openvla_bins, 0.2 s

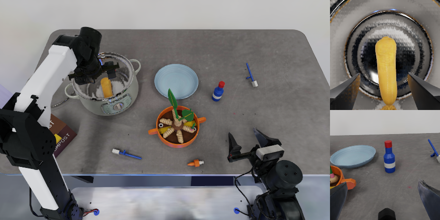R 258 77 649, -25 -73 63, 97 -15 21, 88. L -244 -116 736, -8 17 98, 97 -24 11, 61. Camera 739, 0 -47 -88

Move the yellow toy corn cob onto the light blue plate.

128 128 128 128 128 128 255 132 130 129 127 128 127 181
